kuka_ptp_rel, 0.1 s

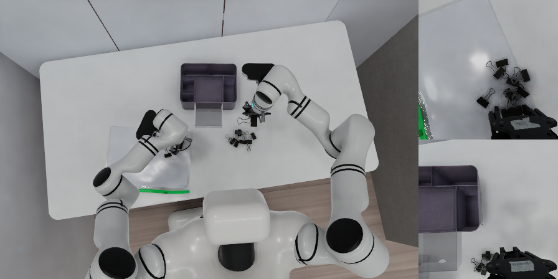R joints 58 98 -117 -70 55 91 53, 375 -158 110, 5 -1 -100, -14 -99 0, 19. L joints -51 -114 -60 -62 -41 82 75, 325 111 17, -1 0 -100, 86 -52 -1, 53. Camera 119 28 1183, 17 -2 -98, -13 -99 0

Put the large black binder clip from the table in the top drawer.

R: PTP_REL {A1 2.24, A2 -0.56, A3 0.92, A4 -1.66, A5 0.52, A6 2.12, A7 1.37}
R: GRIP(6.2)
L: PTP_REL {A1 -0.08, A2 0.09, A3 -0.01, A4 0.06, A5 -0.03, A6 0.10, A7 0.03}
L: GRIP(54.2)
